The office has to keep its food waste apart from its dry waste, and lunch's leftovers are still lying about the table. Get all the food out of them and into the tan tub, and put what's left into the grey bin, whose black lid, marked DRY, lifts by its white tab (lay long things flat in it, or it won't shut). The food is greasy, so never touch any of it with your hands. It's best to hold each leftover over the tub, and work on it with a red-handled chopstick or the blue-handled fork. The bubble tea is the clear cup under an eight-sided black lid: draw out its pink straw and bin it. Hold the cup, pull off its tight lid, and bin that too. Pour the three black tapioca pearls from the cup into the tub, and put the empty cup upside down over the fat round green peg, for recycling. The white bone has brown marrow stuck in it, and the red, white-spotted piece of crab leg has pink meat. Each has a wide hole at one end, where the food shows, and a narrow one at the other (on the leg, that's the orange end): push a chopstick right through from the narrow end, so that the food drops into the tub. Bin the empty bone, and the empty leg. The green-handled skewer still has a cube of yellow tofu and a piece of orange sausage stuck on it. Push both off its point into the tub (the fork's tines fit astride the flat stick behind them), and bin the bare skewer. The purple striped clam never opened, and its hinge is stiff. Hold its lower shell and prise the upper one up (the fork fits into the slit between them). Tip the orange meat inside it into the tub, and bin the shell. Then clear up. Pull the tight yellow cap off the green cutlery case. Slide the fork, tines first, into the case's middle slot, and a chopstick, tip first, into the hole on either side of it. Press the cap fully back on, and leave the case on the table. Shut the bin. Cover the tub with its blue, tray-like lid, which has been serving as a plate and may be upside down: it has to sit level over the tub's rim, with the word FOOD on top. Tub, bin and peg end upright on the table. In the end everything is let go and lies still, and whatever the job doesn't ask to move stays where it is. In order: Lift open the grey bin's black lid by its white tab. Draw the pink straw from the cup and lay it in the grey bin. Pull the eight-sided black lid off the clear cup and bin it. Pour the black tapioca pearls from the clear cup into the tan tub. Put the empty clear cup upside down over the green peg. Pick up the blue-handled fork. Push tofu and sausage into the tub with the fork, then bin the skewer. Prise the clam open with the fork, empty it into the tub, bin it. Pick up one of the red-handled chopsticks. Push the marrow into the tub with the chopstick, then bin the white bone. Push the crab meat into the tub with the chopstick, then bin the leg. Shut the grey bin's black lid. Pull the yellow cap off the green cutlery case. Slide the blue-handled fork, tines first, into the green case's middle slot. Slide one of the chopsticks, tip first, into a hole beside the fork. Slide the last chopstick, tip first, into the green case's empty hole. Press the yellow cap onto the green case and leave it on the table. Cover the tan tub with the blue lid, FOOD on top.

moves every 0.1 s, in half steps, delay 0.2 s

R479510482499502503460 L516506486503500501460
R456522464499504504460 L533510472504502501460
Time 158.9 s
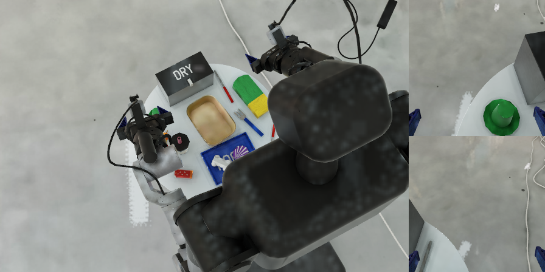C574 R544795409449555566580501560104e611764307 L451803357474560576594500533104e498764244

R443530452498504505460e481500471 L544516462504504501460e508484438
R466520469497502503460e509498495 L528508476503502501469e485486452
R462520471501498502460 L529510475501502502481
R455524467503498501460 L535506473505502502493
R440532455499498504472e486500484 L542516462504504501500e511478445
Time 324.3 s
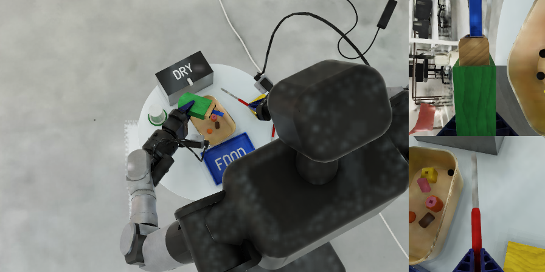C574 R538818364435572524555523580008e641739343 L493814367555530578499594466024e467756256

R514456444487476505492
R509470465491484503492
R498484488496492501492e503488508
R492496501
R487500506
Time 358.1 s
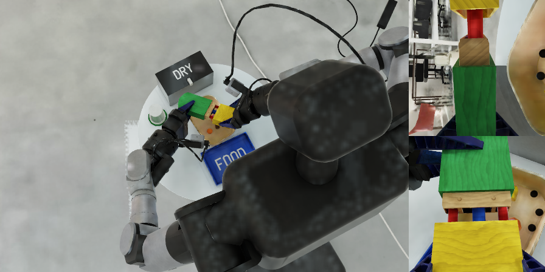C574 R515811356431572503539533586070e620730366 L493814367555530578499594466024e467756256

R479500507
R479500507
R485500505
R484500508 L504498499
R480500509 L508496499
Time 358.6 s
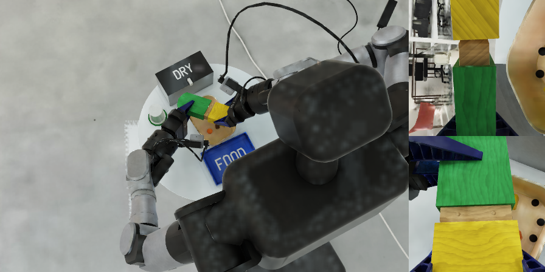C574 R511812357431572503539533586070e616730367 L492814368554530579498594465024e467756256

R480498509 L512494498
R484500508 L513494500
R487500506 L507496502
R497498503 L507496502
R506496500e513506494 L511494500
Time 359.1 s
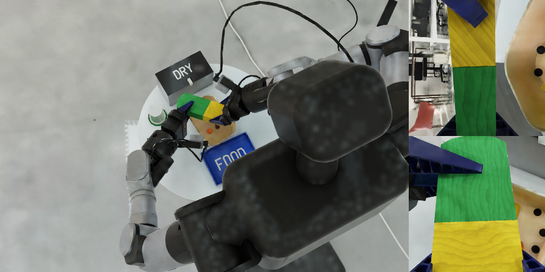C574 R507813358431572503538533586070e614731367 L491814367553531579498594465024e467756256

R508496497e514506493 L511494500
R504498499 L509496501
L504496501
L504496501
L504496501
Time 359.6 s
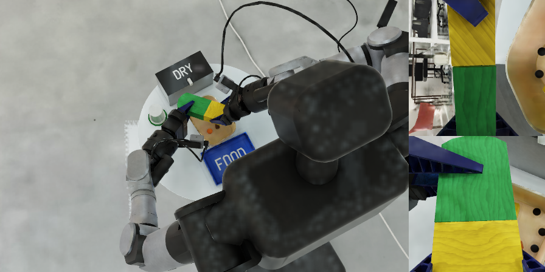C574 R508812358431572503538533586070e614731367 L492814367554530579498594465024e467756256

L504498501
L504498501
L504498501
L504498501
L504498501
L504498501
L503498501502502499517
L503498501502502499517
L501498502500500500514
L491504499
L493506498
L492508496
L492508496
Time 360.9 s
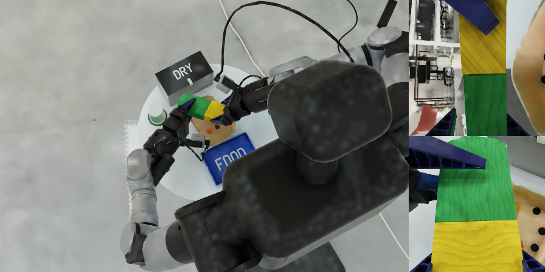C574 R508812358431572503539533586070e615731367 L494812368555528578499594467039e467756255

L476498474
L460490451
L463494462
L466492463
L460484451
L463492462
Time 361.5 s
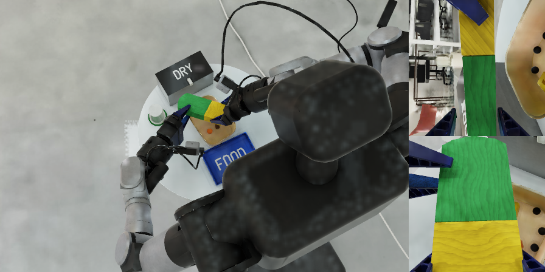C574 R508812358431572503539533586070e616732366 L489810360556528578499594467039e465754249

R527512499505510502490 L485496476
R554526498510518505490 L494496477
R564534490508518504490 L491500475
R557526506507520502490 L493498475
R559522524511522500490 L492498471498500501500
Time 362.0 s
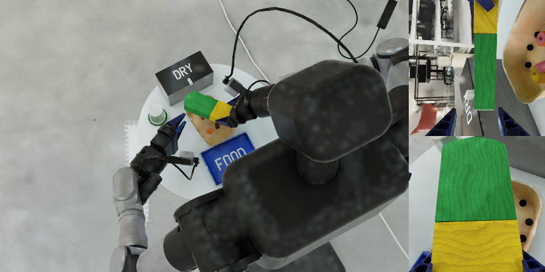C574 R516816358429569514545529584070e623737359 L486807352556529578499594466039e463751242

R555522523510520499490 L491500475
R553522526509520497490 L491498475
R552522535513522494490 L495496472
R544522529511518494490 L493498475
R544528523508518493490e514524449 L493498475
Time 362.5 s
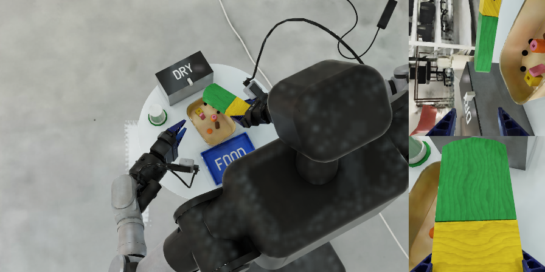C574 R530821366435568534561519577070e634743346 L486806346556528577499594466039e463749236

R553538526511524490490 L492498471498498501500
R546534518507520491490 L493500475
R542538511507518491490 L494498477
R541540513510518492490 L493496475
R542544505506516492490 L493498475498500501500
